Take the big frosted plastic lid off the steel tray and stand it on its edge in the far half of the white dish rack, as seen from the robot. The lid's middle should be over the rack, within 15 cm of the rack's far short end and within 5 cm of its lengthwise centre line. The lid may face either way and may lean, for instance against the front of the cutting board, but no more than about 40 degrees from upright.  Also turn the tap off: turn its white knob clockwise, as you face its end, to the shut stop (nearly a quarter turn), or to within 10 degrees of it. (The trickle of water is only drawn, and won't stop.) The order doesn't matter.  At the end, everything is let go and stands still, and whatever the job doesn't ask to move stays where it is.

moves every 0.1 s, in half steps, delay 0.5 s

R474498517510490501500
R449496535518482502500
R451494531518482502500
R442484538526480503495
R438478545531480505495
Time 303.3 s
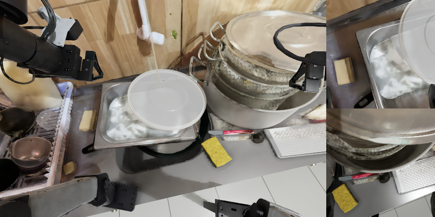C559 R578565302506588547599502485098 L442567322506589544599501484098

R438480543529480505500
R435478549533478507500
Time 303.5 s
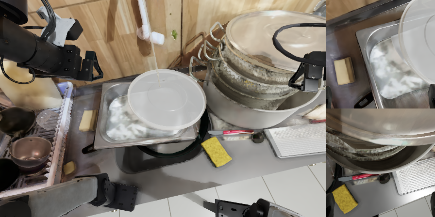C559 R576566304504588548599502488098 L442567322506589544599501484098

R431478553535476506500
R436478547531478505500
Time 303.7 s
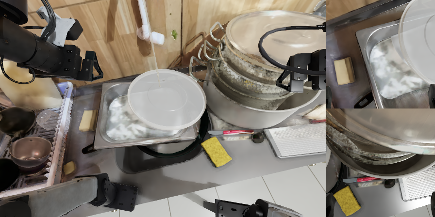C559 R573566306502586551600502493097 L442567322506589544599501484098

R433474553533476507494
R431472557535474506494
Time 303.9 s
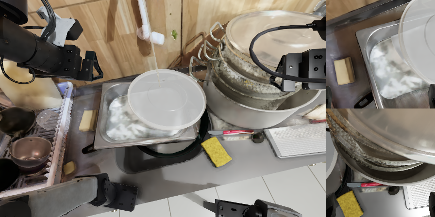C559 R567566309497583556600503501094 L442567322506589544599501484098

R439476549531476507500
R435476551535474506500
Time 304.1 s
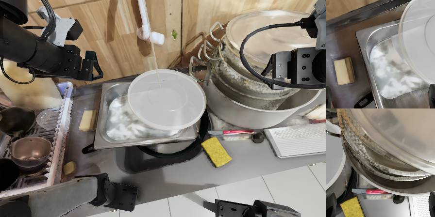C559 R562567313493579561600503506094 L442567322506589544599501484098

R431474557537472504500
R437476551533474505500
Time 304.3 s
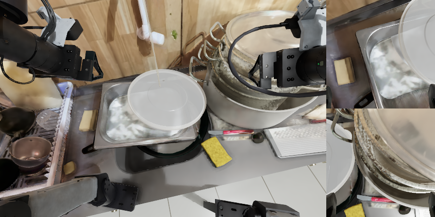C559 R558566316489576564599503513092 L442567322506589544599501484098

R435474557534472503494
R434480565536468502494
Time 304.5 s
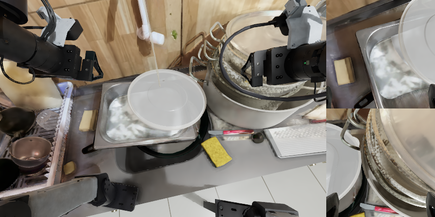C559 R553567320484572568598504520089 L442567322506589544599501484098

R439490556530470501500
R436494559530468501500
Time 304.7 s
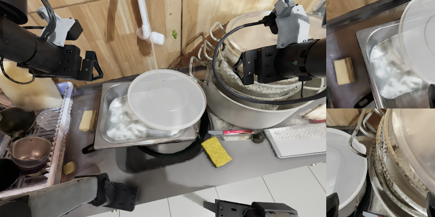C559 R548567323479568571597504525089 L442567322506589544599501484098

R432488561534466501500
R437484555532470501500
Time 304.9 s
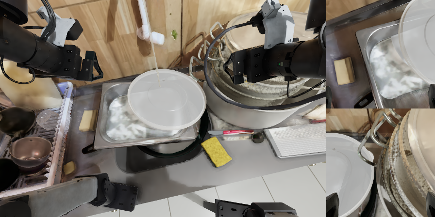C559 R545566326475564573595503530088 L442567322506589544599501484098

R433490557534468501494
R429490557536466500494
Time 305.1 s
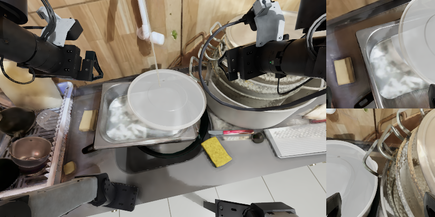C559 R540567331469558575593501538084 L442567322506589544599501484098

R437490551534470499500
R433492551534468499500
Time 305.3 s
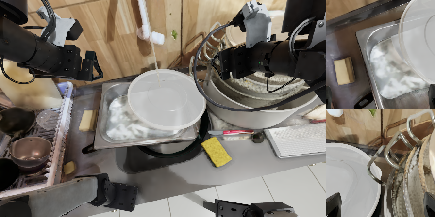C559 R536568335464554576590499544084 L442567322506589544599501484098

R429490552538468498500
R436488545534470499500
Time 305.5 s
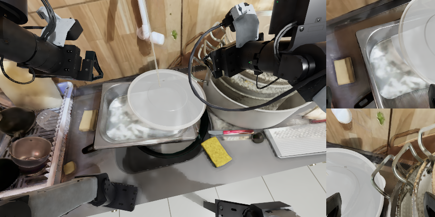C559 R532569339459550576587496549081 L442567322506589544599501484098

R430494545536470498494
R428494548538468500494
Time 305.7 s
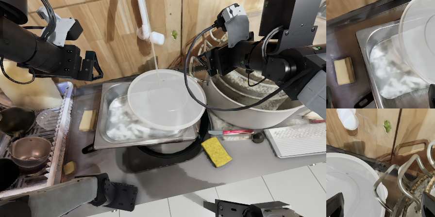C559 R527571343453545576583493555079 L442567322506589544599501484098

R436492539536472500500
R434496539536470500500
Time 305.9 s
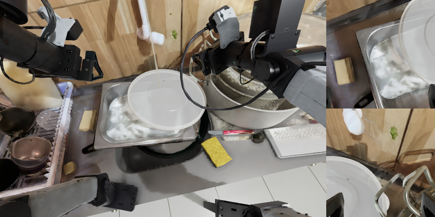C559 R523571347449541576579489560079 L442567322506589544599501484098

R435488535536472500500
R435488535536472500500
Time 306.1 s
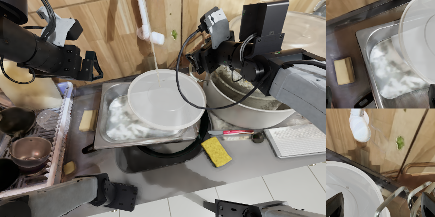C559 R519573351444537575576485564076 L442567322506589544599501484098

R450480525530478499500
R458466522530482501494
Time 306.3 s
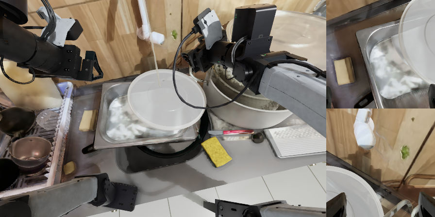C559 R515574354441533573572481567074 L442567322506589544599501484098

R462456522530484503494
R460462522528484503500
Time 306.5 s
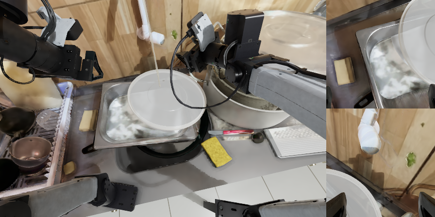C559 R510577357435528571567476570074 L442567322506589544599501484098

R462474520522484502500
R467478515520486500500
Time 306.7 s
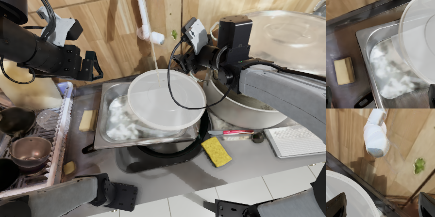C559 R506581359432526568563473573074 L442567322506589544599501484098

R469476513518488500500
R471476513518488500500
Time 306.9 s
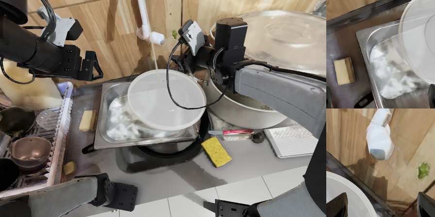C559 R505579361430522568561470573069 L442567322506589544599501484098

R469478513518488502500
R473480511516488502500
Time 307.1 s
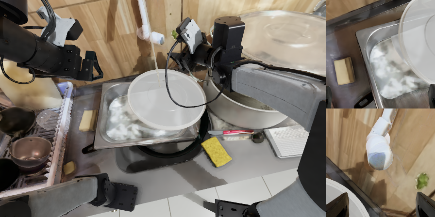C559 R503579362429520567560468573069 L442567322506589544599501484098

R479480506514492501500
R482478504512492501500
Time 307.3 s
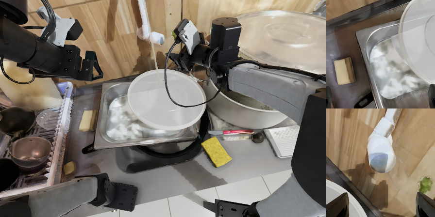C559 R502579363427518566558465574069 L442567322506589544599501484098

R484474504510494501500
R484476504510494501500
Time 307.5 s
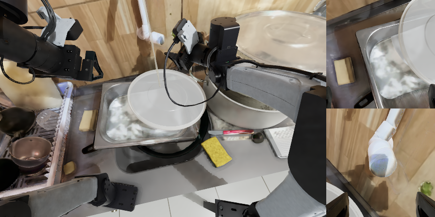C559 R500579364426517565556463574069 L442567322506589544599501484098

R486480503508496501500
R488486501506496501500
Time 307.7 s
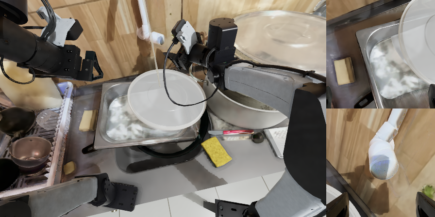C559 R500580365425516564555463574069 L442567322506589544599501484098

R492494501
R496498500
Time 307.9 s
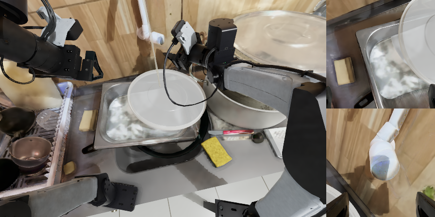C559 R499579365425515564555462574069 L442567322506589544599501484098

hold
hold
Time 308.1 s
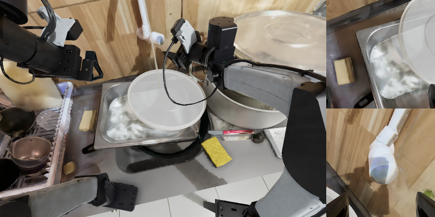C559 R499577365424514564554460574069 L442567322506589544599501484098

hold
R486500516502494504500
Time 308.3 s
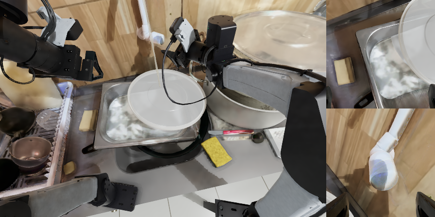C559 R498577365423513563554459574069 L442567322506589544599501484098

R472500525505490508500
R469500527505490508500
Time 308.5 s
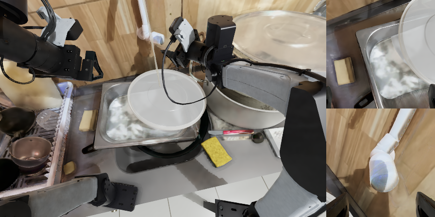C559 R498577365423513563554459574069 L442567322506589544599501484098

R470504521503490508500
R476496517503490510500
R480490516503492510500
R483494514501492508500
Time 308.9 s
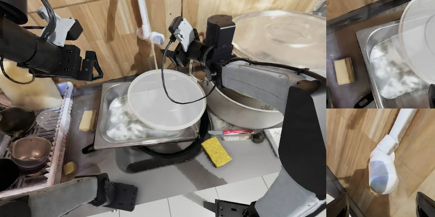C559 R497576367422511562553459574069 L442567322506589544599501484098

R487496509499494506500
R487498507499494506500
